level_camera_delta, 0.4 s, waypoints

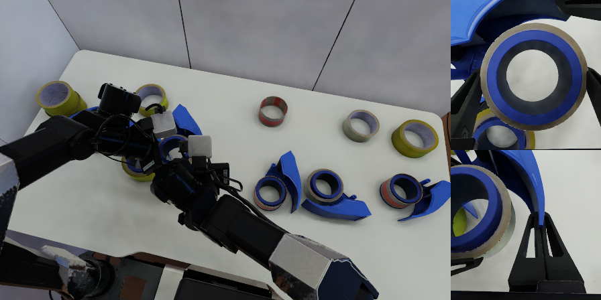R -48 567 250, -3 54 84, 100 1 3, 4. L -120 571 261, 62 76 18, 29 -1 -96, 90. Camera 690, 0 91 42, 100 0 0

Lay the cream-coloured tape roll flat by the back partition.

R499500499500500500496 L498455501499500500459
